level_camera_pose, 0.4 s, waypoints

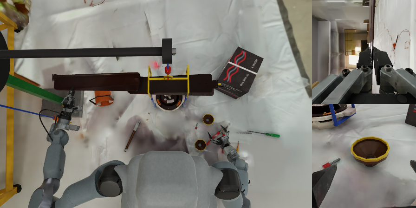R 310 1519 114, -41 38 83, 90 -1 44, 101. L -545 1140 325, 19 0 98, 1 100 0, 4. Camera 1591, -6 98 19, 100 6 0
R577880279459538583590499544101 L364785331519500598501600500004

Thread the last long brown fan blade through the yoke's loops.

R578880279460538583590499544101 L366785332519513597502599487000
